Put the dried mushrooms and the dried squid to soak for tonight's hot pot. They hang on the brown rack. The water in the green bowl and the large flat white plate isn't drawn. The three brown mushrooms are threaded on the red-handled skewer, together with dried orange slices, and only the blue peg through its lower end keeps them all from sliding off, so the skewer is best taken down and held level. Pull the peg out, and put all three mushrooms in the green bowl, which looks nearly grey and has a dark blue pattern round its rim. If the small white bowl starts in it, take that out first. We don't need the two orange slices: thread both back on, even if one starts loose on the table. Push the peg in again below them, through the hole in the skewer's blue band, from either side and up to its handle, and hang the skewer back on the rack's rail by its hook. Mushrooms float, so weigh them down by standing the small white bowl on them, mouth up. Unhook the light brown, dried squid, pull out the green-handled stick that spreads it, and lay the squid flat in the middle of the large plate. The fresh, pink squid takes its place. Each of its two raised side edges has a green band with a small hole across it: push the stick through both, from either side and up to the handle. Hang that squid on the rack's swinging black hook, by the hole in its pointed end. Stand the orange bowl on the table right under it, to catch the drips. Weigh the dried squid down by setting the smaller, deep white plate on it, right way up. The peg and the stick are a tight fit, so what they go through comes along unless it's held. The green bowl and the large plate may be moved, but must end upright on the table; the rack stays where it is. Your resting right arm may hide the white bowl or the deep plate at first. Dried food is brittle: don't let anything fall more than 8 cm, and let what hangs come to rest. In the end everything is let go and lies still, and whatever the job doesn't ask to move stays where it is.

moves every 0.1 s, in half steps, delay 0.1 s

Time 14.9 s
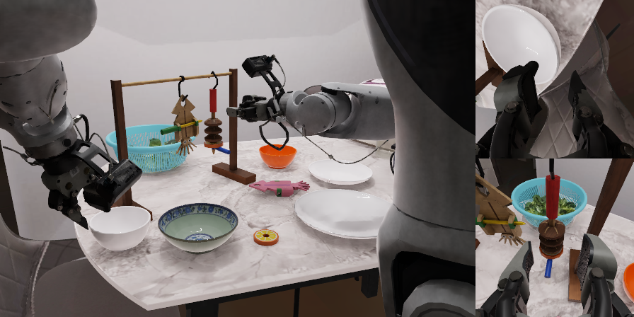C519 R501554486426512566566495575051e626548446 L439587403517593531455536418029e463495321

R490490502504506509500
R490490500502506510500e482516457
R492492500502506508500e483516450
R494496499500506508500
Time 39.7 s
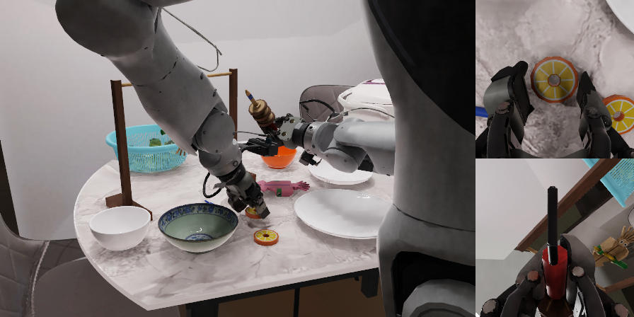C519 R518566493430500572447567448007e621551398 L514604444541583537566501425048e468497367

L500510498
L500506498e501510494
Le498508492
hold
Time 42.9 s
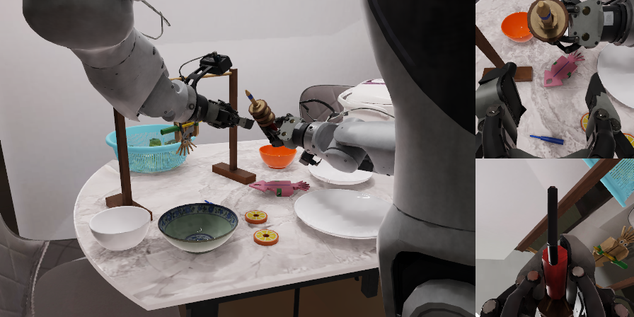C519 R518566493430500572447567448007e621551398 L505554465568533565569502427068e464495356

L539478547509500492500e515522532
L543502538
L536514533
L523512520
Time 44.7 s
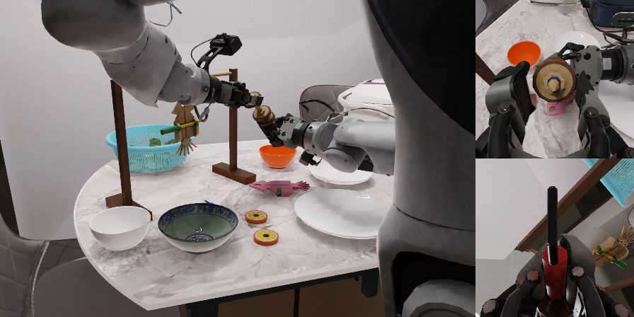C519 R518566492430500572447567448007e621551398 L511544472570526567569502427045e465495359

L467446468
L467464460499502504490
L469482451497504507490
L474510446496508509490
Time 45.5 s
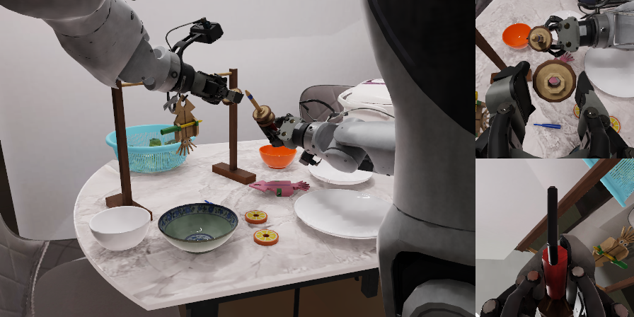C519 R518566493430500572447567448007e621551398 L501542454571537559562506422045e460487345

L487542452491510514490
L489546451491512514490
L490548453491512514490
L490550455491512514490e498484502
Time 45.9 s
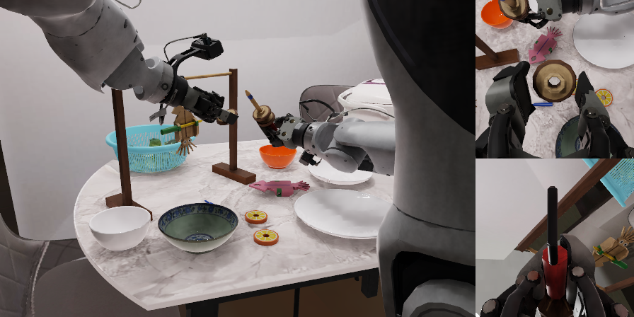C519 R518566493430500572447567448007e621551398 L498551444571548551555507417045e460486342

L491554457489514517490e498480509
L491554457490514519490
L493550459490514519490
L495550456489514517490
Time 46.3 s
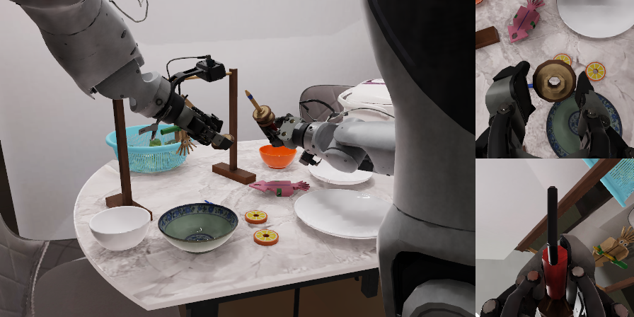C519 R518566493430500572447567448007e621551398 L496562435569560540545507411045e460484343

L493550457490516519490
L495552456490516519490e500480518
L495550456490516519490e501474522
L492550453488516519490
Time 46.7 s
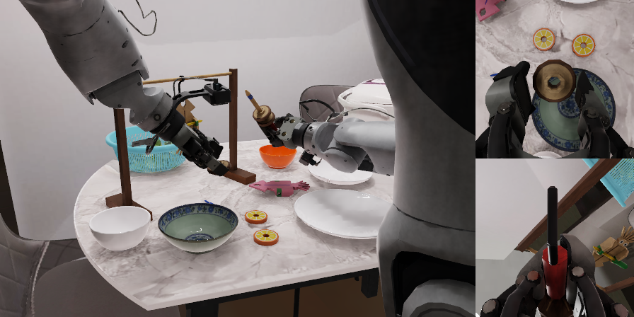C519 R518566493430500572447567448007e621551398 L495573426564571528535506406045e460483344

L492550455488516519490
L493552459490516519490
L494554462491514516490
L497556476494508510490e505498534
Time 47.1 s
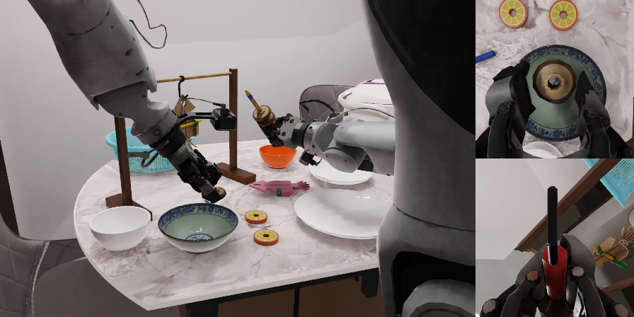C519 R518566493430500572447567448007e621551398 L492583418556581516524503403045e460482347

L501552485495504505490e507500540
L498542490497504505490
L497522497
L501522494
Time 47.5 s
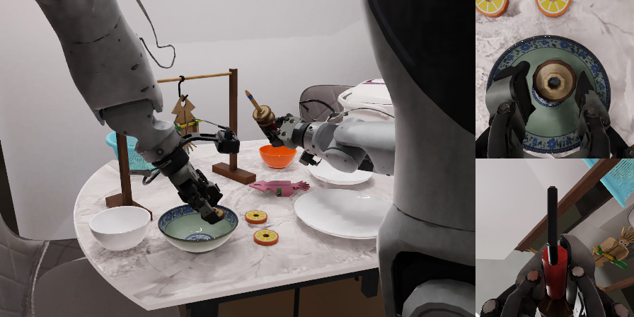C519 R518566493430500572447567448007e621551398 L492592415553584512520502402045e461483353

L502522498
L503524495e505502523
L502520498e505498523
L497516497
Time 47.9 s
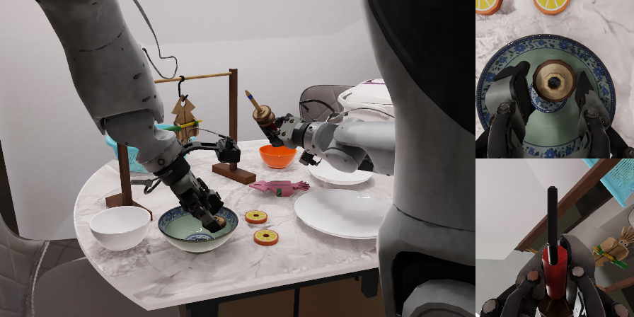C519 R518566493430500572447567448007e621551398 L492595415553584513520502402045e462484355

L498514500
L502516498
L501516496
L501510496
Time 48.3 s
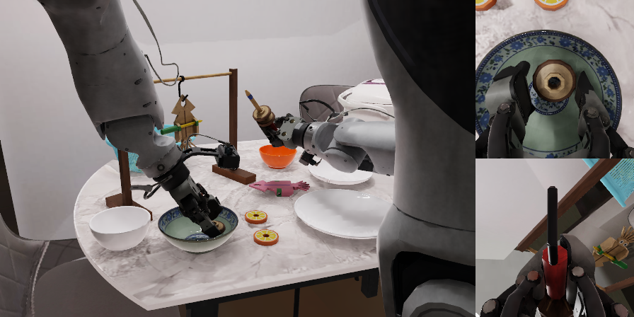C519 R518566493430500572447567448007e621551398 L492598415553584512520502402045e462485357

L502504498e502498510
Le502496508
hold
hold
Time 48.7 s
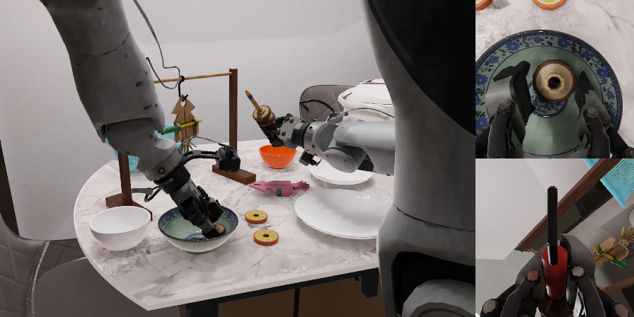C519 R518566493430500572447567448007e621551398 L492599415553584512520502402045e463485358

hold
L498500500500498500514
L498500500500498500512
L498500498500500500509
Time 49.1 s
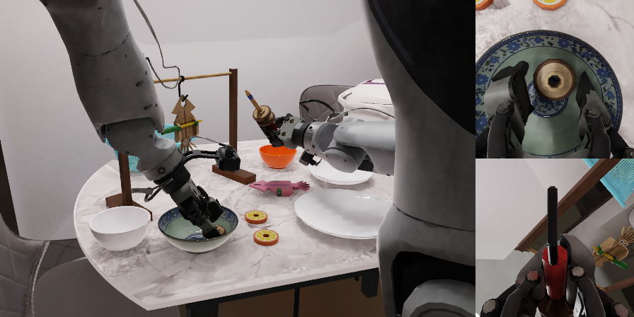C519 R518566493430500572447567448007e621551398 L492599415553584512520501402051e463485358

hold
hold
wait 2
L500484500
L500468500
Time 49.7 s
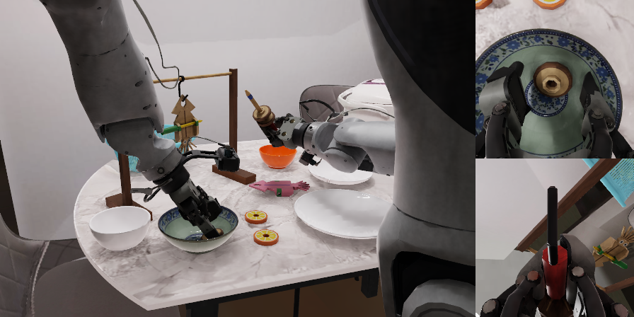C519 R518566493430500572447567448007e621551398 L492599415553584512520502402056e462484358

L502446502
L502434502
L505442523503494493513
L509458543507490486513
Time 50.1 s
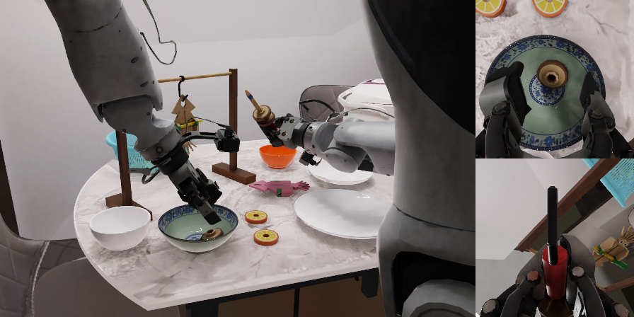C519 R518566493430500572447567448007e621551398 L492589415553584513521501402058e461479355

L511464551509488484508
L513466552509486484500e504494518
L516466554510486481500e504496520
L511466553509488484500
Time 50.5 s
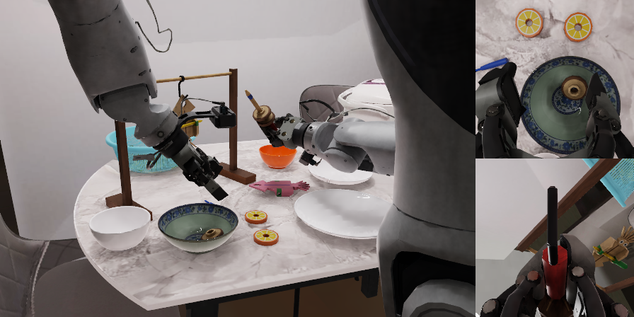C519 R518566493430500572447567448007e621551398 L495581426561576523531505405068e462478356

L510466555509486484500
L516466556510486481500
L516468554510486479500
L516468554510486479500
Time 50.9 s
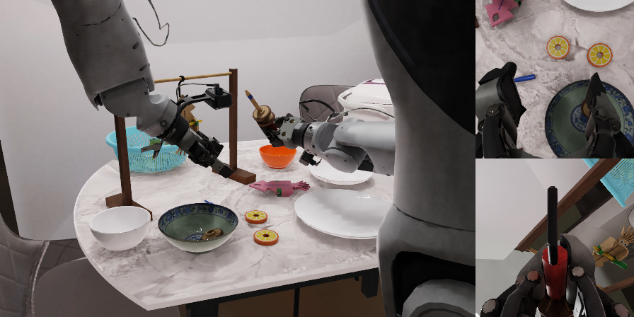C519 R518566493430500572447567448007e621551398 L497573437567566535541507409068e462479358

L516468556510486481500
L516468556510486481500
L518466555510486481500
L518466553508486482500
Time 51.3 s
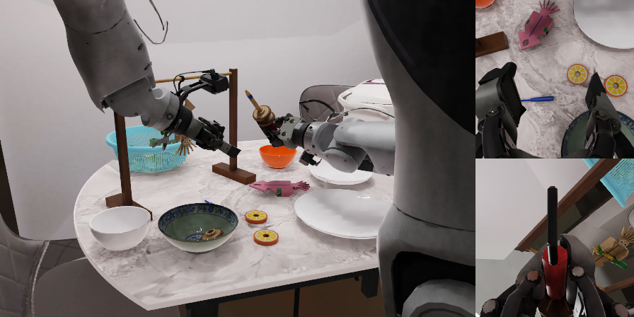C519 R518566493430500572447567448007e621551398 L499567447570555545550507414068e463481360

L522466553508488482500
L522468553510486481500
L524466552510486481500
L527466549508488482500
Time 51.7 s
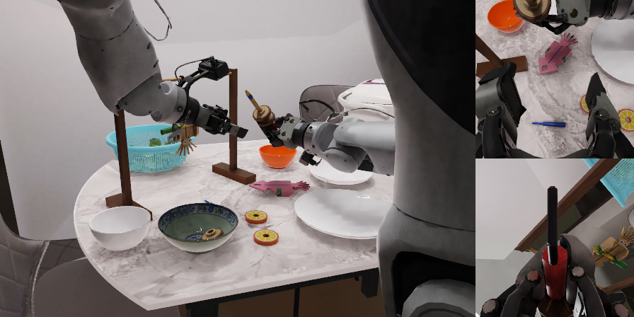C519 R518566493430500572447567448007e621551398 L502560459571542556560506420068e464484362

L531468549508488482500
L534470546509488484500
L542486544506492489500
L551500544502498491500
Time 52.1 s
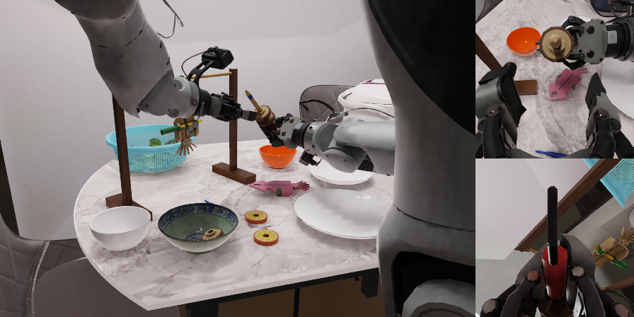C519 R518566493430500572447567448007e621551398 L508552470569529566568504427068e466487366

L547510539
L540514534
L525510521
L517506511
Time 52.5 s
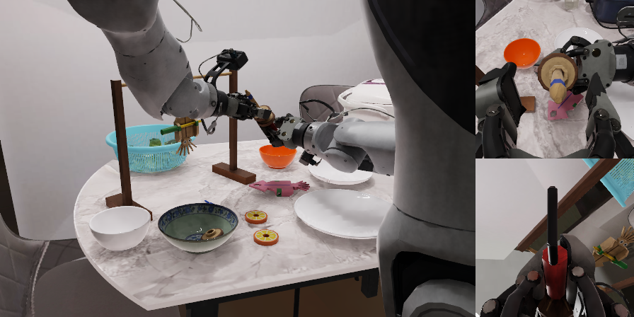C519 R518566493430500572447567448007e621551398 L516554478570526567569503427068e469490372

L507504505
L507502503
L504502501500498500466
L504502501500500500466
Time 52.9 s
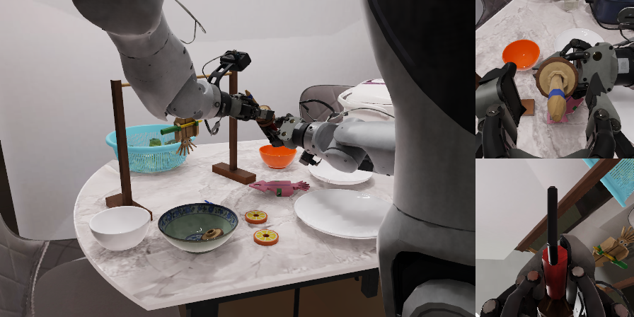C519 R518566493430500572447567448007e621551398 L517554479569527567569503428063e470491373

L504500499500500498477
L500500502500500500492
L500500502500500500492
L500500502500500500492
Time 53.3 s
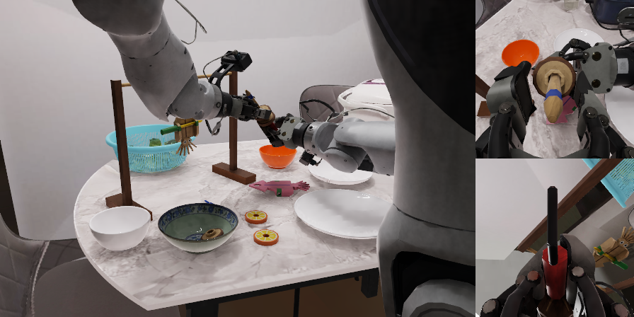C519 R518566493430500572447567449007e621551398 L518554479570527567569502427043e469491372

L487478488
L472458473
L462438465e468468446
L461434461e468468439
L459430462
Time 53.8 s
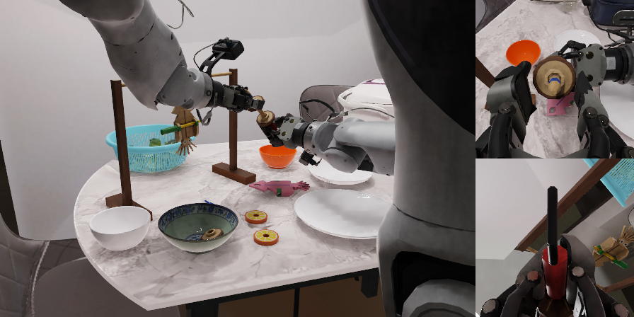C519 R518565492430499571447567448007e621551398 L512546473569527567569502428043e466486366

L459432462
L462456455497500505490
L463480451492500510490
L470510445486502513490
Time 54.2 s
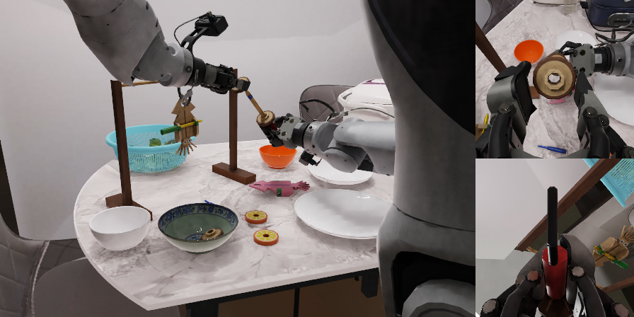C519 R518565492430499571447567448007e621551398 L505536466569528567569503428043e462480356

L472526445485500516490
L475538442483500518490
L476540444483502518490
L476540448481502518490
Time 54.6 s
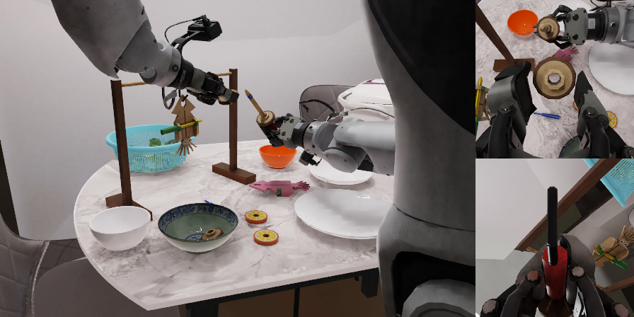C519 R518565493430500572447567448007e621551398 L498542454564544563569503428043e460475347

L478544447480502521490
L481544449480502521490
L483546450482502520490e499494478
L483548450480500521490e500498480
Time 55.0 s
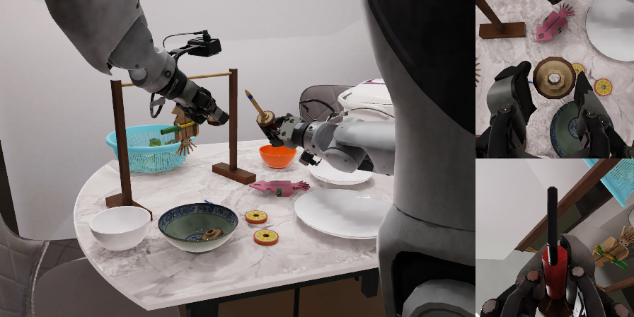C519 R518565493430500572447567448007e621551398 L493552444557562555568503427042e460471342

L484548452480500521490
L486548452480502521490
L486550452480502521490
L486550452478502523490
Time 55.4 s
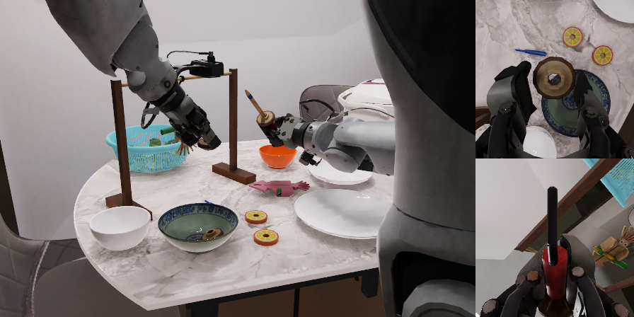C519 R518565493430500572447567448007e621551398 L488562434546577545568502426042e460471340

L486550452476502524490
L488548454478502521490
L488550454478502523490
L487552452476502524490
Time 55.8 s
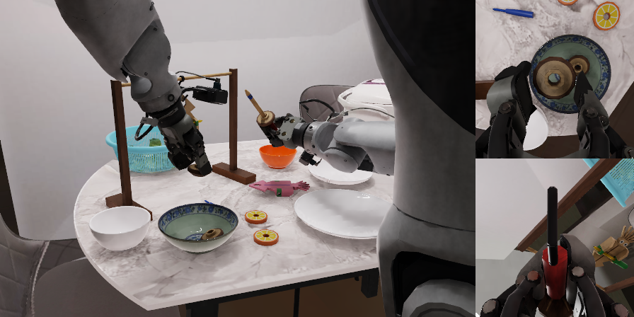C519 R518566493430500572447567448007e621551398 L484573425531590531567502426042e460469342

L487550452476502522490e499510516
L486552454478502521490e499518516
L491556457481502518490
L500534473488502511490
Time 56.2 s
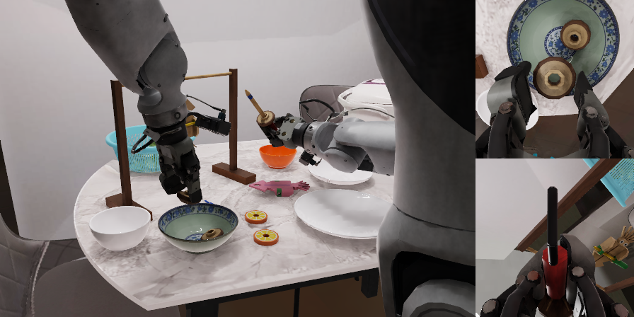C519 R518566493430500572447567448007e621551398 L480583416515597517567502426042e460471345

L503536485493502504490
L502542491497502503490
L499544488
L502528491
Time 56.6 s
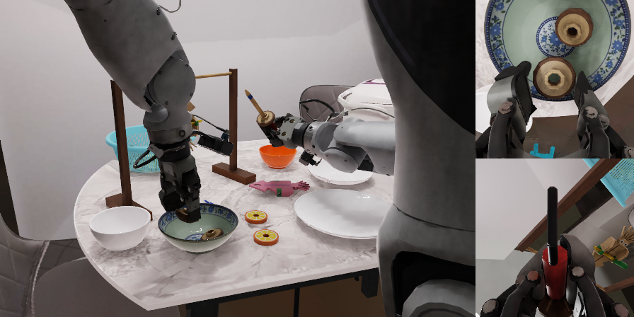C519 R518566493430500572447567448007e621551398 L479590413511599513567502425042e460474349

L501522496
L503524497
L503524495
L503520495
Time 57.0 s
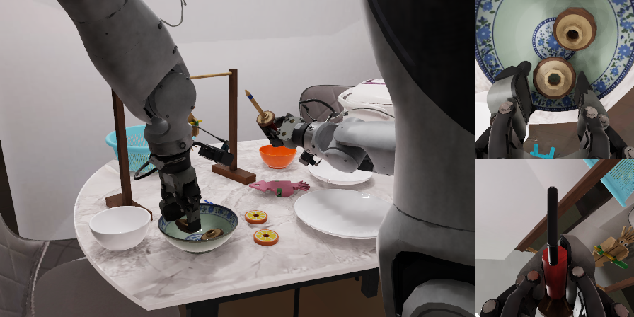C519 R518566493430500572447567448007e621551398 L479595413511599512566502425042e460477351

L502516498
L502516498
L502516498
L501516496
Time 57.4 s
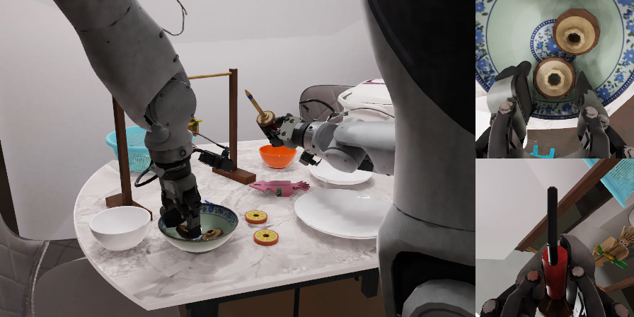C519 R518566493430500572447567448007e621551398 L479598413511599512566502425042e461478352

L503510495
L503506497
L503502497
L502502498
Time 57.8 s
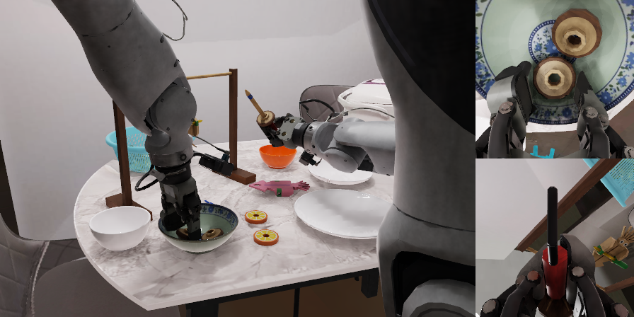C519 R518566493430500572447567448007e621551398 L479600412511599512566502425042e461479353

hold
L502502498498500500514
L502502498498500500512
L502500498498500500508
hold
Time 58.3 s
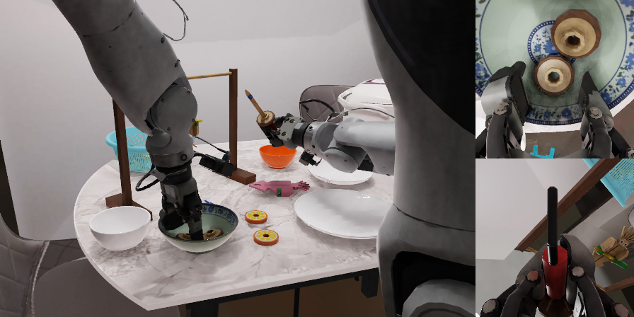C519 R518566493430500572447567448007e621551398 L480600412511599512566501425052e461479353

hold
hold
L500484500
L500466500
L499444504
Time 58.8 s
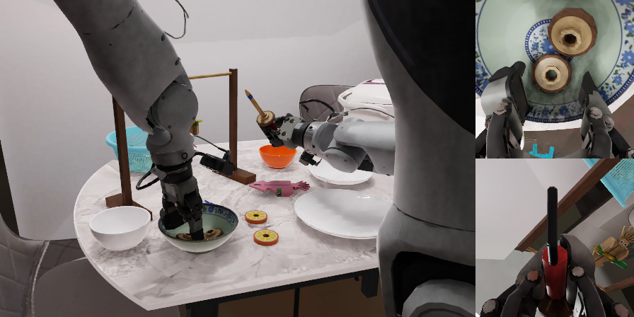C519 R518566493430500572447567448007e621551398 L480598412511599510566501425053e461478352

L499432504
L505446523509500494516
L513464540515500486516
L519472549520500481510e496512480
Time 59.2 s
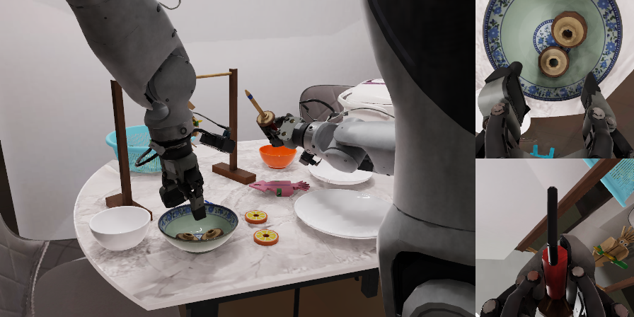C519 R518566493430500572447567448007e621551398 L481588414514598514566501425062e460473348

L520470555522498479500e496516482
L524470556522498477500
L522470557522498477500
L522472557520498479500
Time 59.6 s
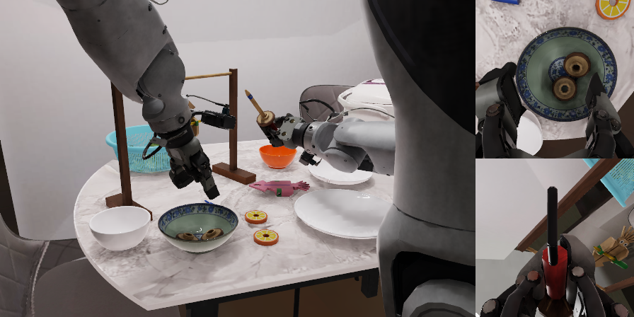C519 R518566493430500572447567448007e621551398 L487582425530591528567501425068e460476346

L522472555520500479500
L524470556522500479500
L522472557520498479500
L526472554520500479500
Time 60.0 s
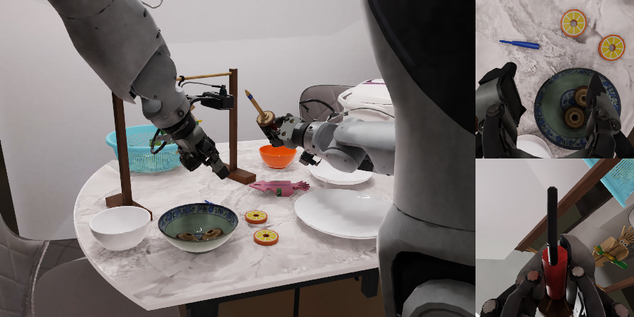C519 R518566493430500572447567448007e621551398 L492576437543580541567502426068e460479347

L526472556520500479500e502534510
L524474554520500479500e504536511
L524472556520500479500
L526472556518500480500
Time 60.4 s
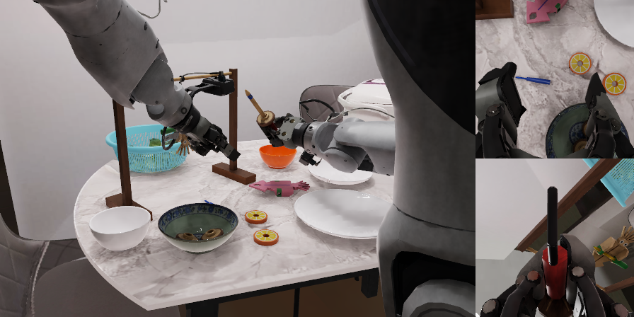C519 R518566493430500572447567448007e621551398 L497569448554566552568503426068e461484350

L526472556518498480500
L528474553518498480500
L528474553519500482500
L530472553519500482500
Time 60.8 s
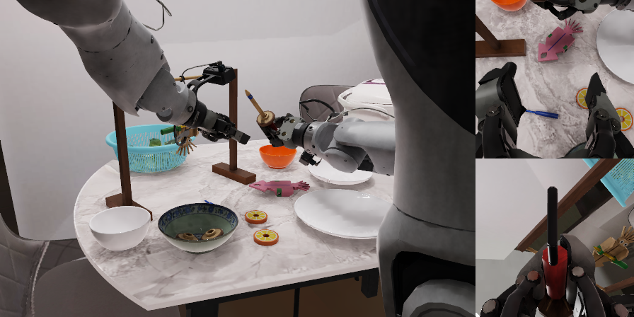C519 R518566493430500572447567448007e621551398 L503563459563549560568502427068e462489355

L530470553518500480500
L531474551517500482500
L533478550515500484500
L540490551512500489500
